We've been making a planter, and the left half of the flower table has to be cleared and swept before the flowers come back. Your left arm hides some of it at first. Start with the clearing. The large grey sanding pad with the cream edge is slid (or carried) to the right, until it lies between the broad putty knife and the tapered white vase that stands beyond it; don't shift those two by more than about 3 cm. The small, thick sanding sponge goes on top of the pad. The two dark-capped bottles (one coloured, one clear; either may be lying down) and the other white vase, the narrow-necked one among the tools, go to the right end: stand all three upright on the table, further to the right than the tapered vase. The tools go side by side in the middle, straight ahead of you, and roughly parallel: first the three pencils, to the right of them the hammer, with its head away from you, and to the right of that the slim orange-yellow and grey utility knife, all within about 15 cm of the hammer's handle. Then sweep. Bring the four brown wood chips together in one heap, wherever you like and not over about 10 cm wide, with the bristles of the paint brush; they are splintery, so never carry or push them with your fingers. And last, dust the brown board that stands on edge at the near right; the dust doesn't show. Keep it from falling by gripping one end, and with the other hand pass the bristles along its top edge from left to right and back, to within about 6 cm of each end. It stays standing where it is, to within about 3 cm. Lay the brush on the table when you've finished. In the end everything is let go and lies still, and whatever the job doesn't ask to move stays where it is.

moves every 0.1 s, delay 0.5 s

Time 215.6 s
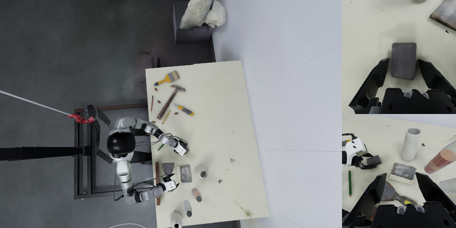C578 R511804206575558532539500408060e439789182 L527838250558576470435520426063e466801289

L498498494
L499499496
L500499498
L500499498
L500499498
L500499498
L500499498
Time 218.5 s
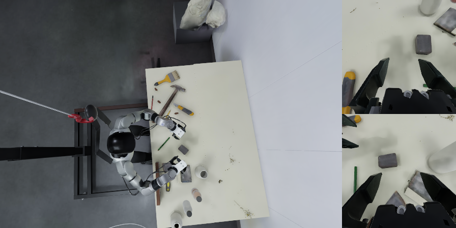C578 R521818233549576543563503423081e464787195 L524821276559569458436507424063e462800314

R501505513494496503500 L490484530494500497500
R502501516494495502500 L488483537495499497500
R501501512496496501500 L492483526495500496500
R501500506497498500500 L491482526496499496500
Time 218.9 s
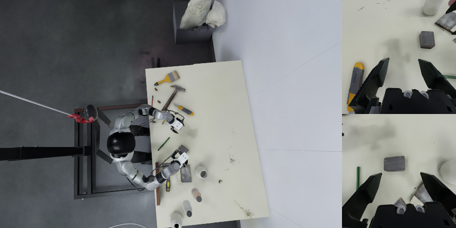C578 R522822242539583541570502429081e471785203 L522819286560566454437504423063e457800322

R501498504e502492501 L488481530496499496500
R501496505e502491500 L485480537497498496500
R501496506 L489482526497499496500
R501497505 L489481524497499496500
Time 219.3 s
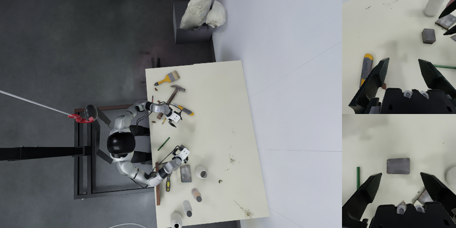C578 R522825247533587537573501432081e475783208 L518816298560563451437500422063e450798330

R502495504 L488482525497499497500
R502494504 L488482527498498497500
R502494504 L491483522498498497500
R502494504 L493485518499498497500
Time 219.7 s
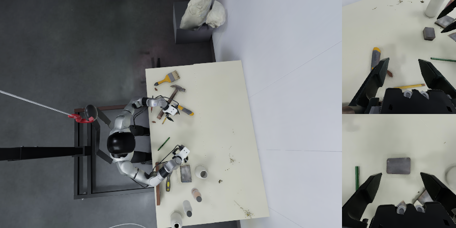C578 R522826247532588536574500432081e475782208 L513812308562561451438499422063e443795334

R502494504 L495487514
R502494504 L495489512
R502494504 L496489511
R501497503 L496490512
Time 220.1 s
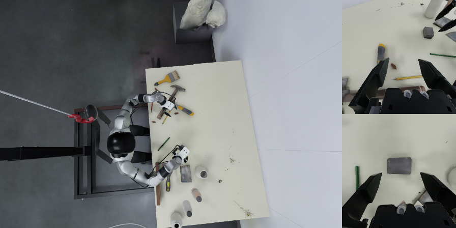C578 R522826247532588536574501432081e475782208 L509809315562560450438498421063e439793337

R500499502 L496489511
R500499502 L496490512
R500499502 L496490511
L497491509
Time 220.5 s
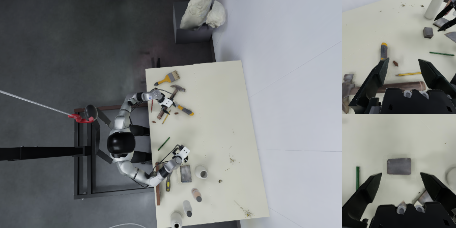C578 R523825247533588536574500433081e475782209 L507807318563559450439498421063e436792338

L499492507
L500493506
L500493505
L500493505
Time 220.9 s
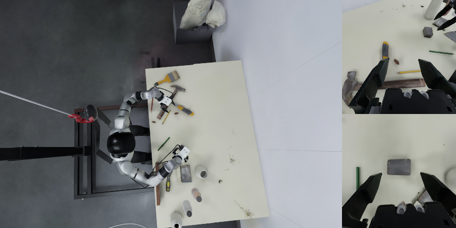C578 R523824247533587536574500433081e475781209 L506806321563559450439498421063e435791339

L500493505
L500493505
L500493505
L500493505
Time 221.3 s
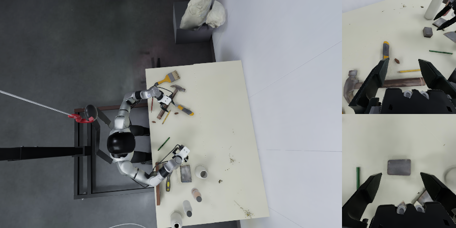C578 R523824248533587536574500433081e476781209 L505806322563559450439498421063e434790339

L500493505
L500495503
L499496502
L499497502
L500497501
L500497501
L500498501
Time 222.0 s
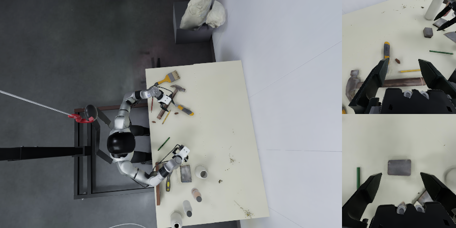C578 R523824248533587536574500433081e476781209 L505805322564559450439499421063e434790339

L500497501
L500497501
L500498501
L500498501
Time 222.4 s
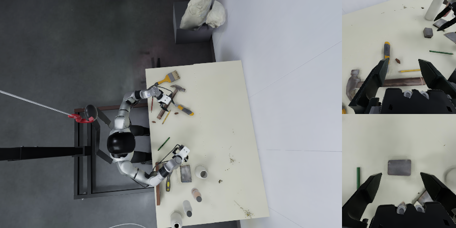C578 R523824248533587536574500433081e476781209 L505805323564558450440499420063e434790339

L500498501
L500498501
L500498501
L500498501
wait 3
R502507504
R504515508500501500500
R507523508
R508529503499504500500
R507527500499503500500
R506524499
